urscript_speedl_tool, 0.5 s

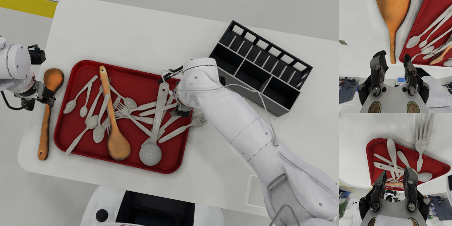R 25 934 188, -19 98 1, 15 4 -99, 45. L -374 920 188, 0 99 -17, 100 0 -2, 44. Camera 998, 0 99 17, 100 0 0

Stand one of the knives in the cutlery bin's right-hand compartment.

speedl(in_tool([-0.001, -0.004, 0.002, -0.07, -0.01, 0.01]), a=5) # right
rq_move(159) # right
speedl(in_tool([0.001, 0.000, -0.001, 0.00, 0.00, 0.00]), a=5) # left
rq_move(159) # left
